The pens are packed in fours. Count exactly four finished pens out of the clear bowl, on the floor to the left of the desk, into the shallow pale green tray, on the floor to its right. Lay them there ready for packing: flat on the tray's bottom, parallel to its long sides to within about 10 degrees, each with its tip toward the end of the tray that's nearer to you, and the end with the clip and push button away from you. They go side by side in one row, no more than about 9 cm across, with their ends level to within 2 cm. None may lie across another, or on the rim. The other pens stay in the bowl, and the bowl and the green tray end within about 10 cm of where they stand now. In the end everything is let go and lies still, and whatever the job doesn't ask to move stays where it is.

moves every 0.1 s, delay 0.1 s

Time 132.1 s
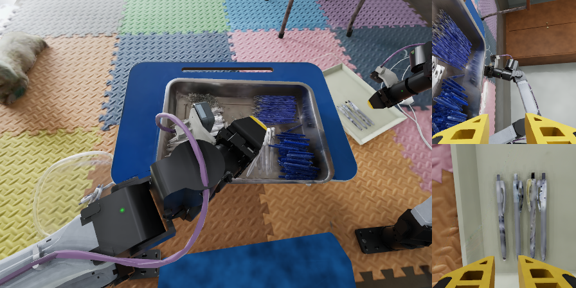C563 R650647374485596525588501547013 L524580303565517574519402507023

R499503498
R499506499
R500506500
R500505500
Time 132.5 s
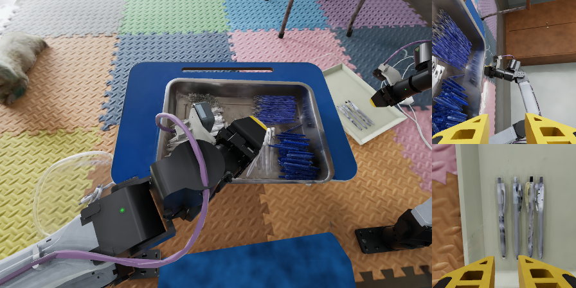C563 R650645374485595526588500548013 L524580303565517574519402507023

R500505500
R500505500
R500505500
R500505500
R500505499
R500505499
R500505499
R500505499
R500505499
R500505499
R500505498
R500505499
R500504499
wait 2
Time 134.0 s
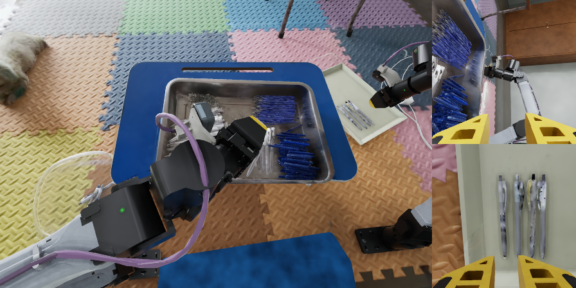C563 R650646373485596525588501548013 L524580303565517574519402507023

hold
hold
hold
hold
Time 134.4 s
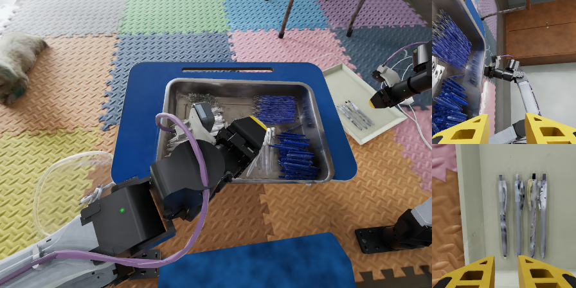C563 R650646373485596525588501548013 L524580303565517574519402507023

hold
hold
hold
hold
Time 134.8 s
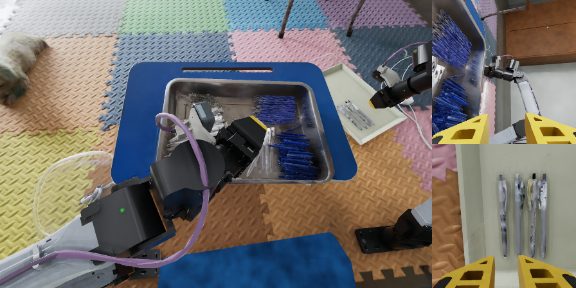C563 R650646373485596525588501548013 L524580303565517574519402507023

hold
hold
hold
hold
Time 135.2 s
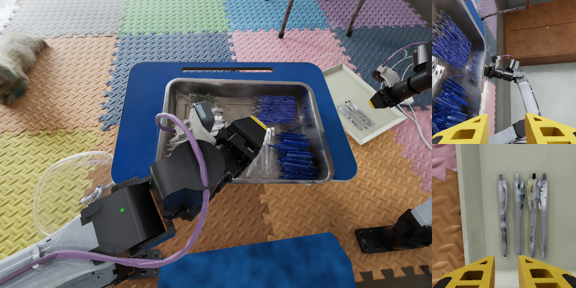C563 R650646373485596525588501548013 L524580303565517574519402507023

done
